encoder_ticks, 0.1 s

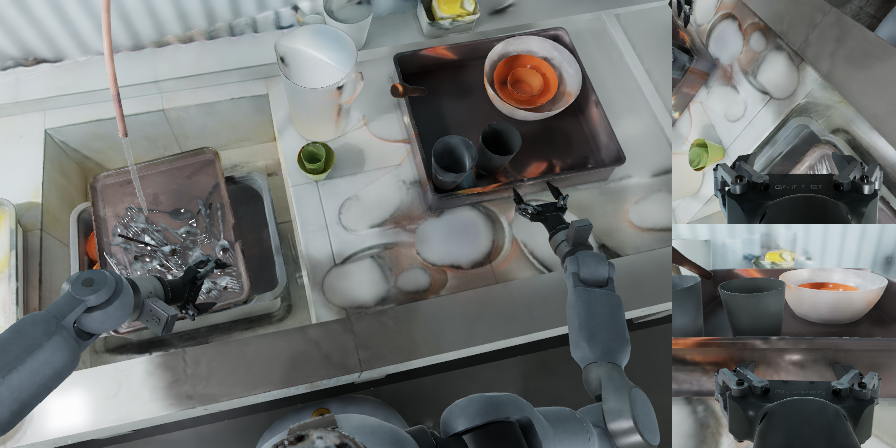R joints -79 37 39 63 50 2 -23, 510 -686 78, 93 -9 -35, -10 -100 0, 91. L joints 117 25 -68 -120 -19 -6 40, 408 119 248, 19 -54 -82, -62 58 -53, 90. Camera 75 -30 1253, 37 -10 -92, -27 -96 0
1146,2469,2494,2766,2612,2067,1787,91,3375,2332,1273,682,1834,1982,2499,90

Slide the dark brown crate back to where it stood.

1195,2470,2468,2744,2602,2060,1785,90,3375,2332,1273,682,1834,1982,2499,90
